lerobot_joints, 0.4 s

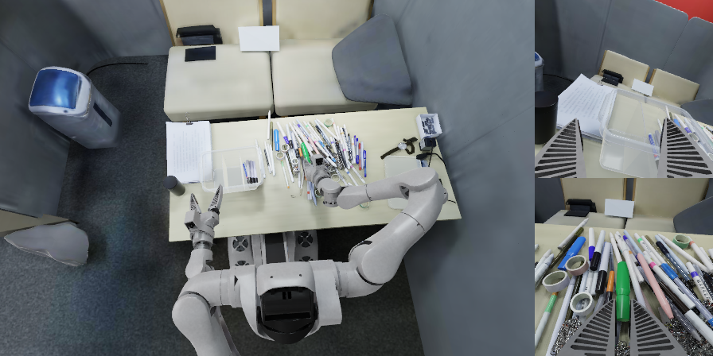R joints 30 -53 -156 -126 102 26 -47, 536 -189 34, 71 9 -70, 14 -99 1, 20. L joints 141 -18 -10 -167 -18 31 -11, 354 272 207, 93 3 -37, 15 -94 31, 119. Camera 33 34 1272, 32 -1 -95, -6 -100 -1
{"right_j1.pos": 30.0, "right_j2.pos": -53.3, "right_j3.pos": -155.7, "right_j4.pos": -126.1, "right_j5.pos": 101.8, "right_j6.pos": 25.6, "right_j7.pos": -47.5, "right_grip.pos": 17, "left_j1.pos": 140.6, "left_j2.pos": -18.2, "left_j3.pos": -10.2, "left_j4.pos": -167.0, "left_j5.pos": -17.8, "left_j6.pos": 30.7, "left_j7.pos": -10.5, "left_grip.pos": 99}

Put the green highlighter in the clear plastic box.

{"right_j1.pos": 46.5, "right_j2.pos": -54.7, "right_j3.pos": -153.0, "right_j4.pos": -130.6, "right_j5.pos": 123.9, "right_j6.pos": 4.5, "right_j7.pos": -44.4, "right_grip.pos": 11, "left_j1.pos": 140.6, "left_j2.pos": -18.2, "left_j3.pos": -10.2, "left_j4.pos": -167.0, "left_j5.pos": -17.8, "left_j6.pos": 30.7, "left_j7.pos": -10.5, "left_grip.pos": 99}
